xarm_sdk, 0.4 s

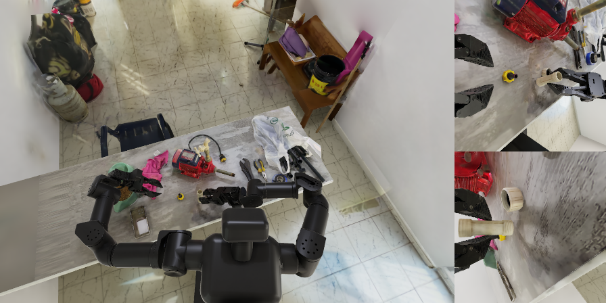R 332 205 63, 16 80 -58, -89 37 26, 27. L 346 420 102, 0 -71 -71, -100 0 0, 32. Camera -86 39 1337, 48 2 -88, 3 -100 -1
right.set_servo_cartesian([332.4, 204.5, 62.7, 155.7, 50.4, -131.8])
right.set_gripper_position(245)
left.set_servo_cartesian([345.8, 420.3, 101.8, 179.8, -45.0, -90.1])
left.set_gripper_position(286)

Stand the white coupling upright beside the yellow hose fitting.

right.set_servo_cartesian([332.1, 257.9, 48.8, 180.1, 57.0, -98.7])
right.set_gripper_position(143)
left.set_servo_cartesian([345.6, 420.3, 101.6, 179.7, -45.0, -90.0])
left.set_gripper_position(290)
